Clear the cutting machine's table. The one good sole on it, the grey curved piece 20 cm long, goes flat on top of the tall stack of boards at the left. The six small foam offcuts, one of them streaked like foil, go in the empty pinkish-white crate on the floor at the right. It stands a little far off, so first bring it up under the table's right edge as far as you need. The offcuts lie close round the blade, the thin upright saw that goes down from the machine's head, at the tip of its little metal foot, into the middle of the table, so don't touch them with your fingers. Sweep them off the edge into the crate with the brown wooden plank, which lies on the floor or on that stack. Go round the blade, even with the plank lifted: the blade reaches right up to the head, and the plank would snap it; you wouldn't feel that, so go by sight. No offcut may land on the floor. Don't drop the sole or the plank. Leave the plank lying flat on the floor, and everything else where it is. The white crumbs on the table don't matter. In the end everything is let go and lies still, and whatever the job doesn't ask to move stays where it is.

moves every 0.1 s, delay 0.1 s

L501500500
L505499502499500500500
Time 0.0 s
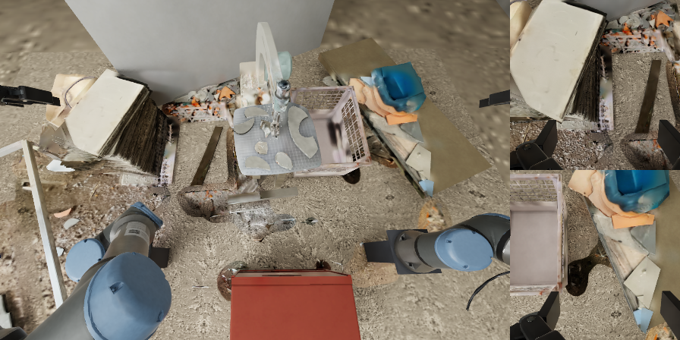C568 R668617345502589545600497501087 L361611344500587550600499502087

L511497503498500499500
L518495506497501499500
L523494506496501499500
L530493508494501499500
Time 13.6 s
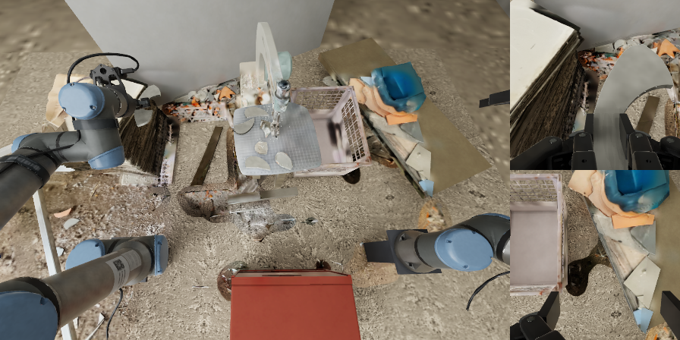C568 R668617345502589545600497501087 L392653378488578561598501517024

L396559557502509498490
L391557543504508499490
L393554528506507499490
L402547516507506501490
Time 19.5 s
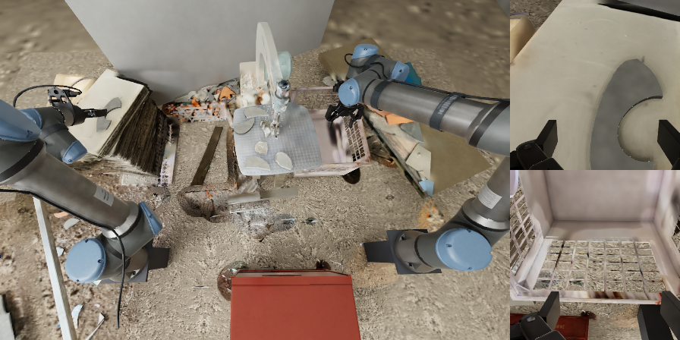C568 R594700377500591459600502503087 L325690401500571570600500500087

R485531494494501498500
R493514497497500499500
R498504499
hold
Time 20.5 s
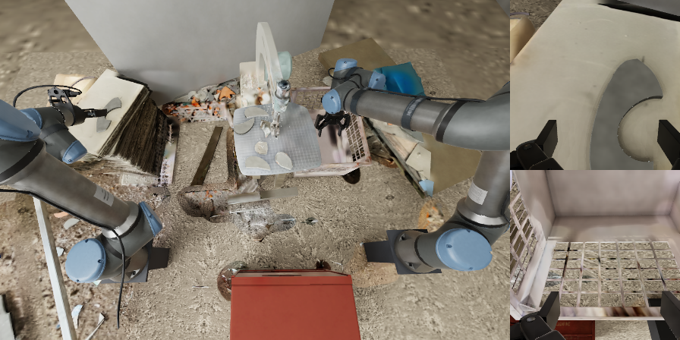C568 R587713375501588452600500502087 L325690401500571570600500500087

R477621477
R482626468
R489610464
R496575471
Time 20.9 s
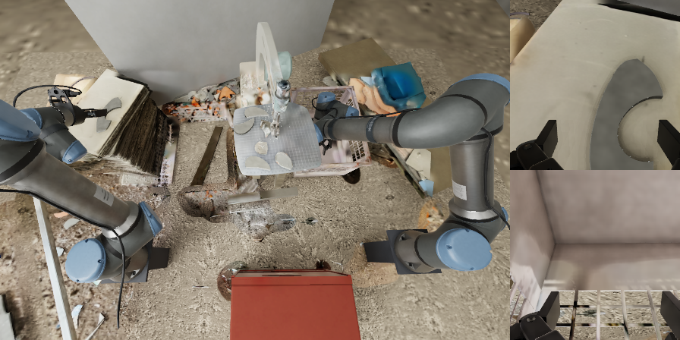C568 R580753367501588452600500502087 L325690401500571570600500500087

R499534485
R500509496
hold
hold
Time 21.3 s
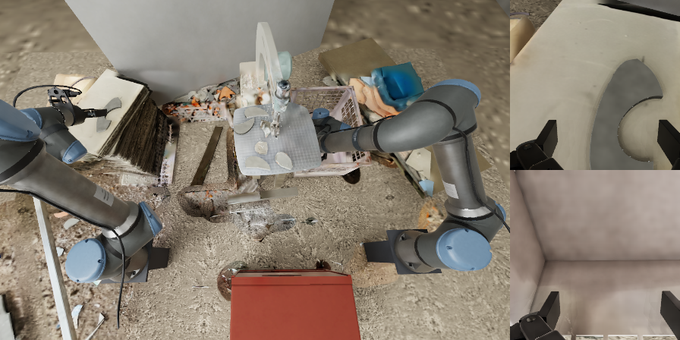C568 R579767362501588452600500502087 L325690401500571570600500500087

hold
R500500494
R501500487
R501500482
R500498486
R499498487
R499498486
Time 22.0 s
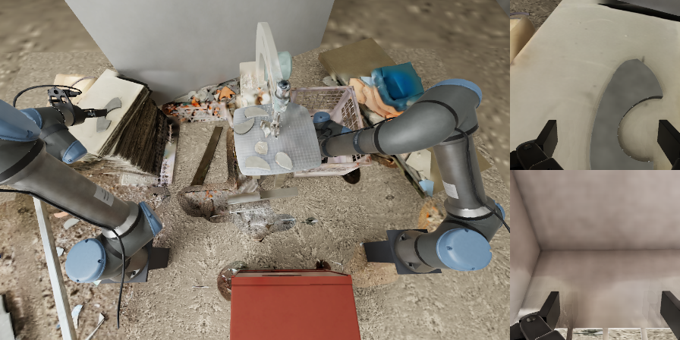C568 R580767356501588452600499502087 L325690401500571570600500500087

R499498484
R499498484500499501500
R499498489
R499499488
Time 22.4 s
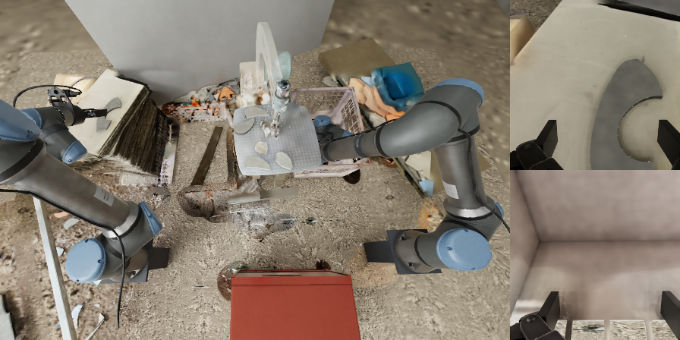C568 R579767351501588452600500502087 L325690401500571570600500500087

R498499487500499500500
R498499482
R498498483500498500500
R499498485
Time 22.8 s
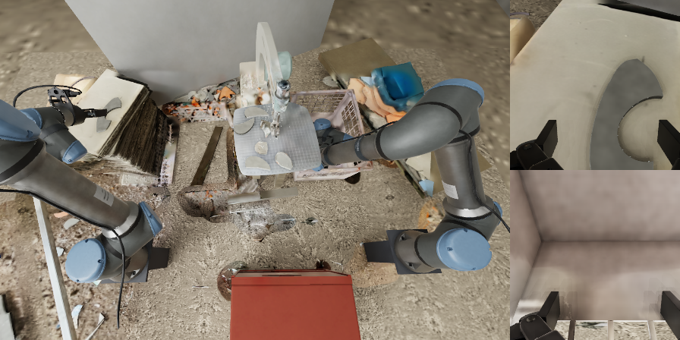C568 R579767346502588452600500504087 L325690401500571570600500500087

R499498485500498500500
R498499484
R498499482500498500500
R498499483
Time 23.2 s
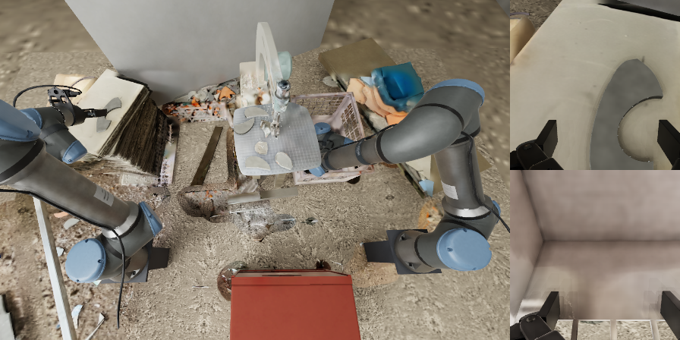C568 R579767341503588452600500506087 L325690401500571570600500500087

R499499485
R499499485500499500500
R499498484
R499498482500498500500
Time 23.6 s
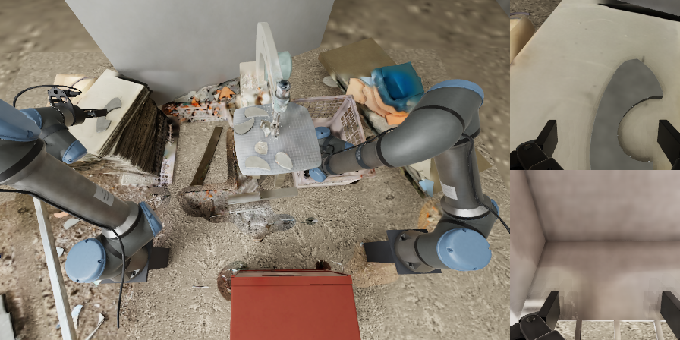C568 R578767335504588452600500507087 L325690401500571570600500500087

R499498483
R499499484500498500500
R499499485
R500499484500498500500
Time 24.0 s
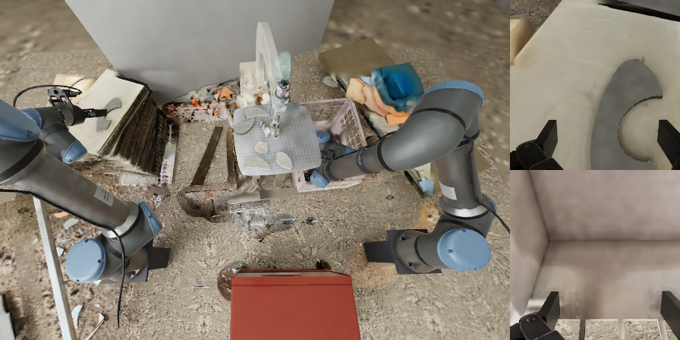C568 R578767330505588452600500509087 L325690401500571570600500500087

R500499483
R500499483
R499499485500499501500
R499499484
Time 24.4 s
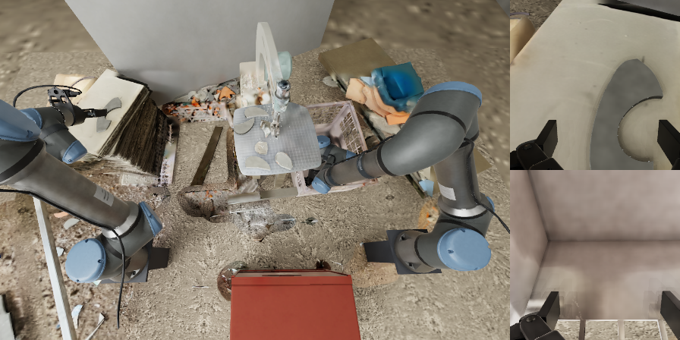C568 R578767324506588452599500511087 L325690401500571570600500500087

R499498484500498500500
R500499482
R500499483500498500500
R500499485
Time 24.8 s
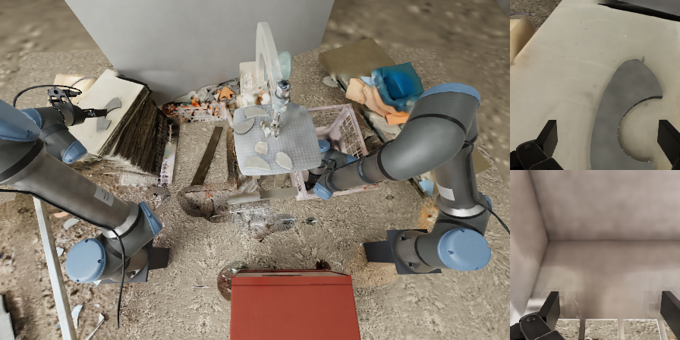C568 R577767318506588452599500513087 L325690401500571570600500500087

R500498485
R500498484500499500500
R500499483
R500499485500498500500
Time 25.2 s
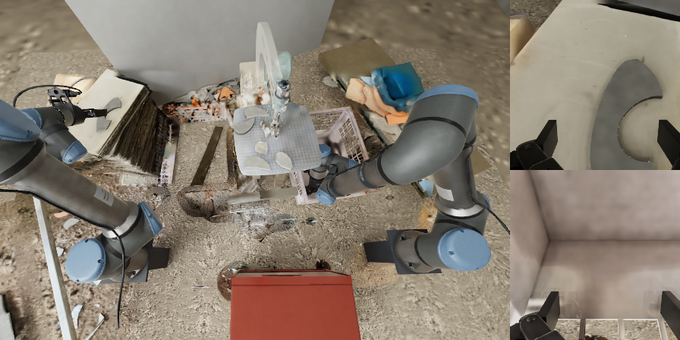C568 R578767313507588452599500514087 L325690401500571570600500500087

R500499487
R500499489
R500494498
R500489505
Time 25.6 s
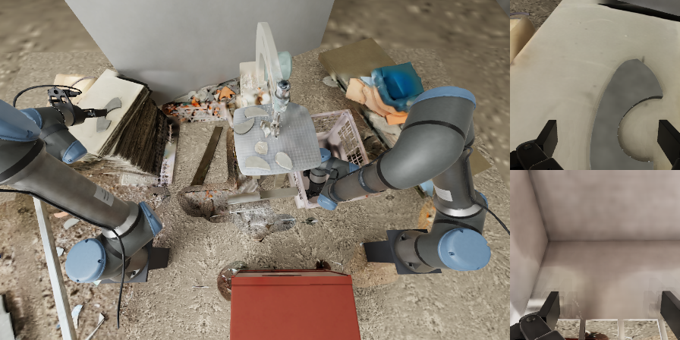C568 R578767308508588452599500515087 L325690401500571570600500500087

R500485510
R499486511
R499486511
R500486512
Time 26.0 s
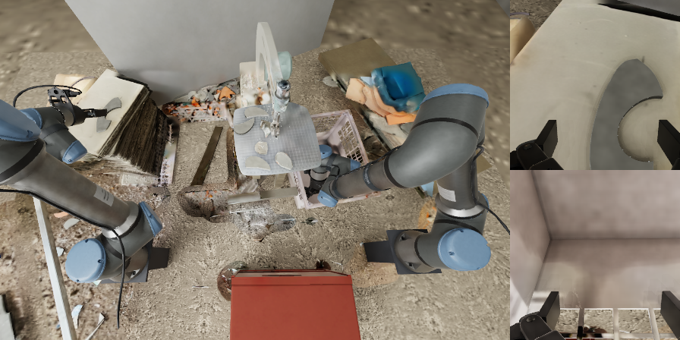C568 R578763311508587452599500515087 L325690401500571570600500500087

R500489508
R500494505
R499498501
hold
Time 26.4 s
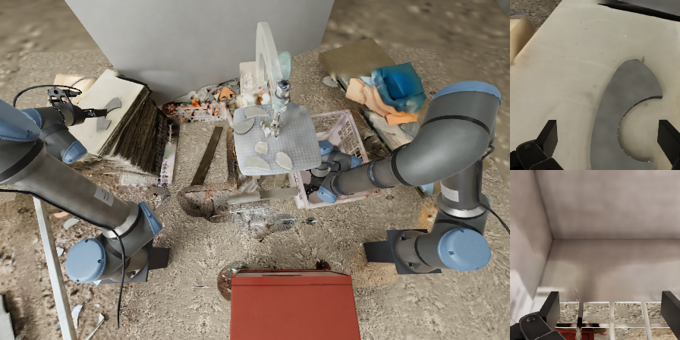C568 R578760313508587452599500515087 L325690401500571570600500500087

hold
R497499507502500503500
R495499512503500505500
R494499517503500506500
R495499516502500506500
R495499517503501506500
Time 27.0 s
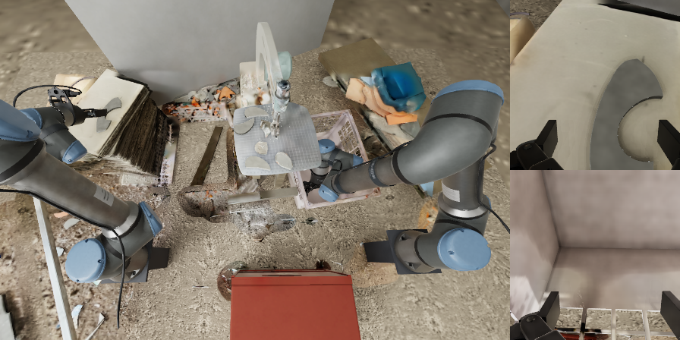C568 R576759317503589455599504515087 L325690401500571570600500500087

R495500516503501507500
R496500513502501505500
R496501513502501505500
R495500514502501505500
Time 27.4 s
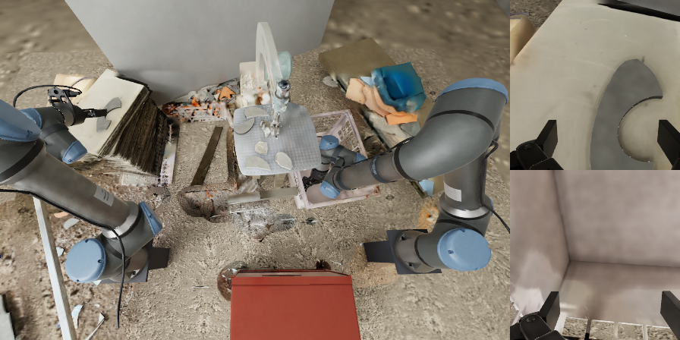C568 R575759323496591458598511515087 L325690401500571570600500500087

R495501516503501506500
R495500516502500506500
R495501516503501506500
R495500516502501506500
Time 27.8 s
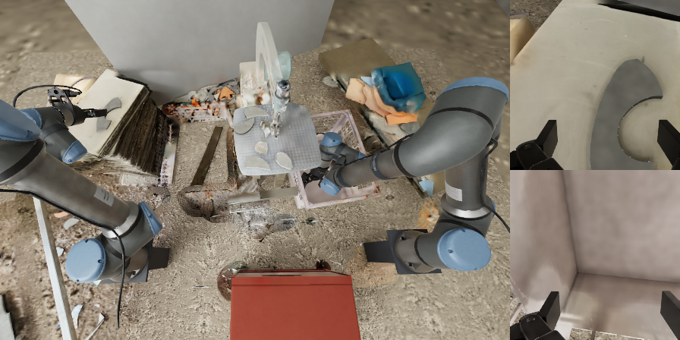C568 R573759329489591461597518514087 L325690401500571570600500500087

R496500513502501505500
R496500513502500505500
R495500514503501506500
R494501516503501507500
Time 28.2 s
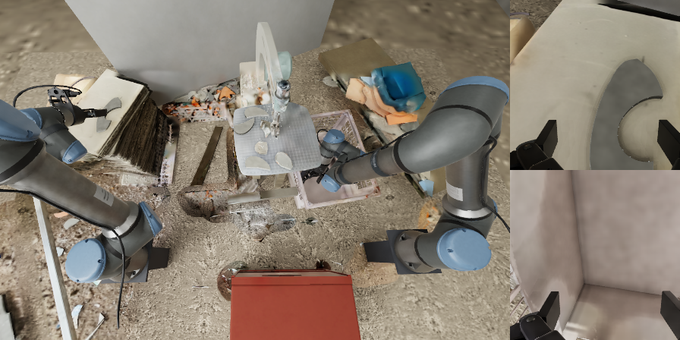C568 R571758334483592464596524514087 L325690401500571570600500500087

R495501516502501506500
R495501516502500506500
R495500516502501506500
R495500513502501505500
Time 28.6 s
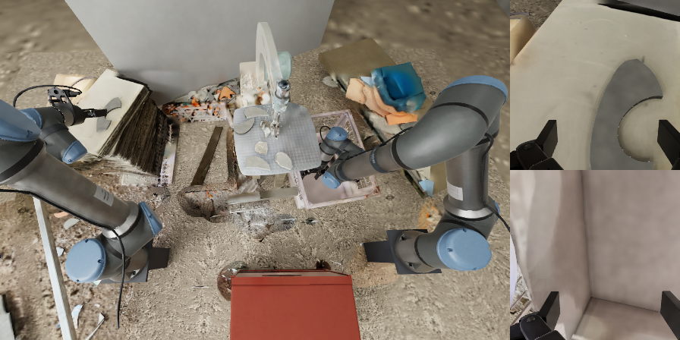C568 R569758340475591467594531514087 L325690401500571570600500500087

R495500513502501505500
R495500514503500505500
R495500516503501506500
R495500516503501506500
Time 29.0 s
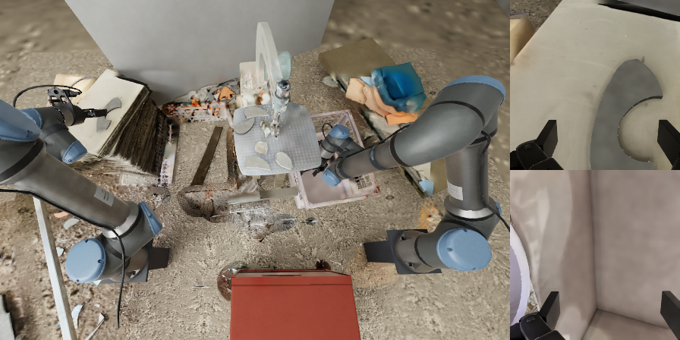C568 R567758345469590471592536514087 L325690401500571570600500500087

R495501516502501507500
R495501516502500507500
R496501513502501505500
R493500511502501504500
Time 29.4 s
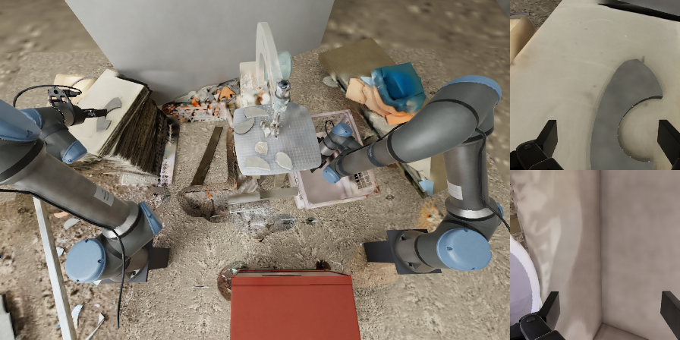C568 R566758351462589474589543515087 L325690401500571570600500500087

R489500509502501504500
R486500510502500505500
R490501507501500504500
R489501502
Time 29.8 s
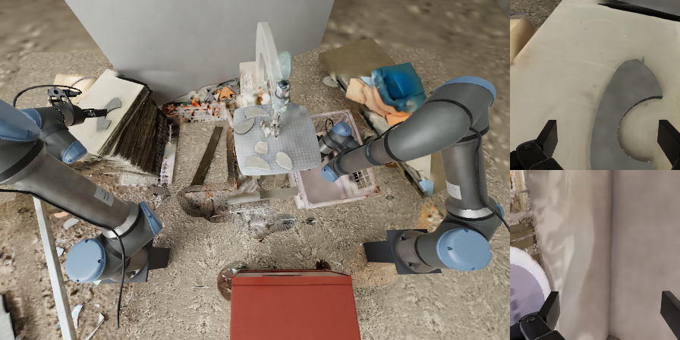C568 R562758354457587477587547516087 L325690401500571570600500500087

R489501498
R486501497
R492501498
R496501499
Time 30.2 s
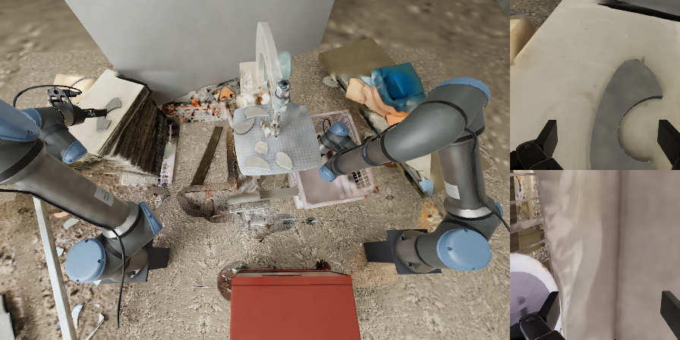C568 R558758355456587477586548515087 L325690401500571570600500500087

R503496500
R507491501
R510487501
R510486502
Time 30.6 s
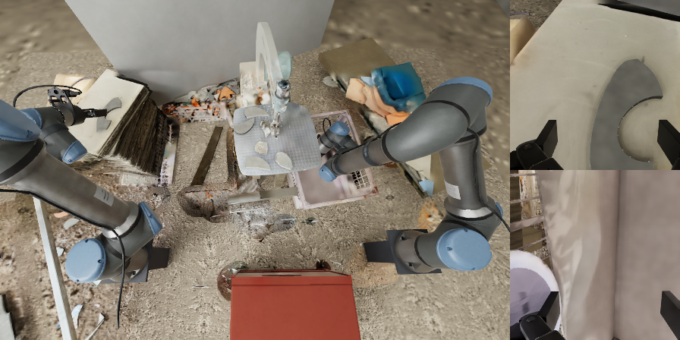C568 R559756355456587477586548515087 L325690401500571570600500500087

R510486501
R510486502
R511486501
R507491501
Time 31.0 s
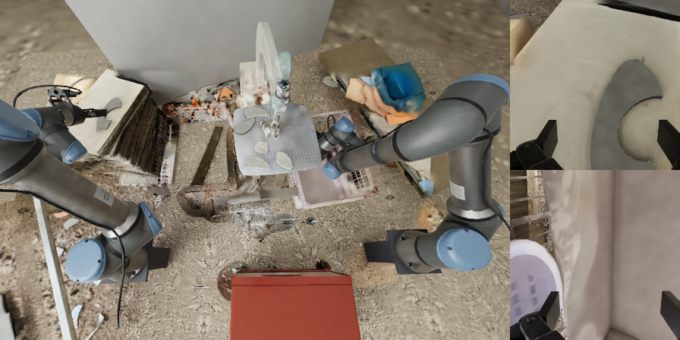C568 R562751355456587477586548516087 L325690401500571570600500500087

R503496500
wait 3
R502493502501501499500
R506475509503501498500
R515450518507502497500
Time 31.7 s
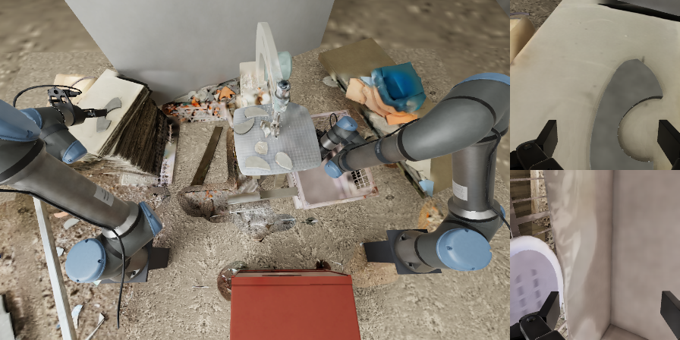C568 R564748356456587477587548515087 L325690401500571570600500500087

R524427523509503496500
R534412523511505495500
R541407518512505495500
R547410512512505495500
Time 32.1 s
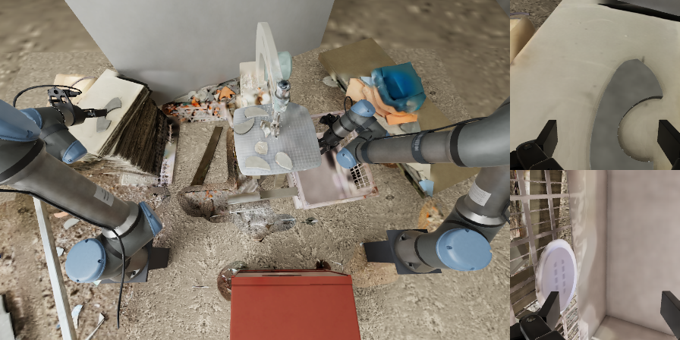C568 R573723363460591489590541517087 L325690401500571570600500500087

R547421505511504495500
R541438501509504495500
R528461498506502497500
R514483499503501499500
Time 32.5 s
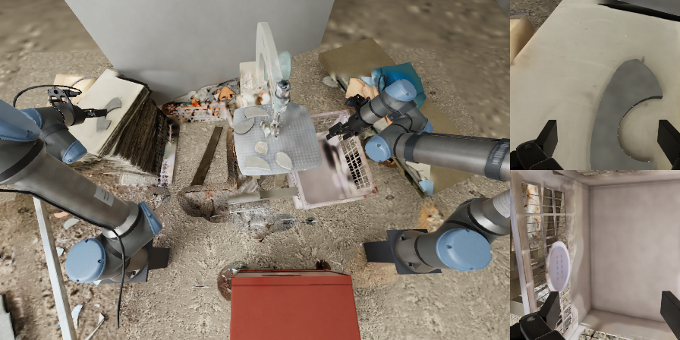C568 R588696365466594503593533517087 L325690401500571570600500500087

R504496499
hold
hold
hold
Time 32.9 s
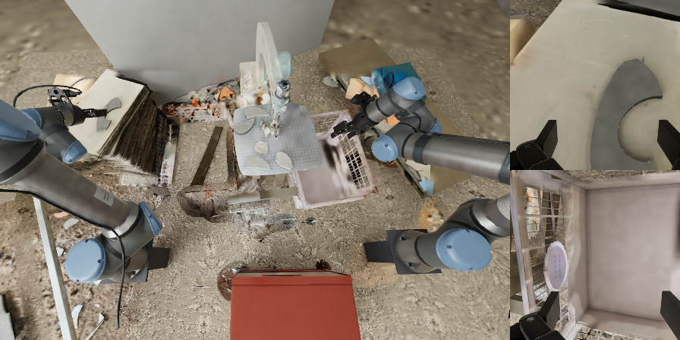C568 R590693365466594504593533517087 L325690401500571570600500500087

hold
L507500503500501500500
L528500509498503499500
L559500516496505498500
L590499521493506498500
L614497519492508498500
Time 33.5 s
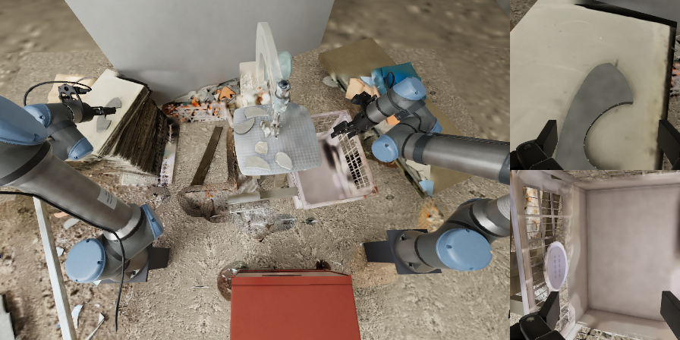C568 R590693365466594504593533517087 L339690404504574568600499496087

L632495513491509499500
L641493501491510500500
L643492489492510502500
L636490478493509503500
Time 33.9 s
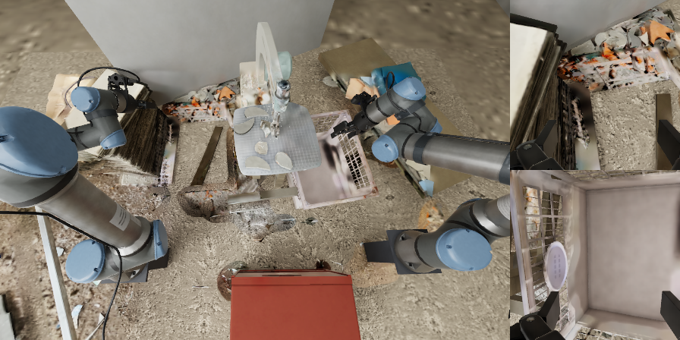C568 R590693365466594504593533517087 L386688406511580558599497485087

L623490470494508503500
L603490467496507503500
L578492470497506502500
L548494480499504502500
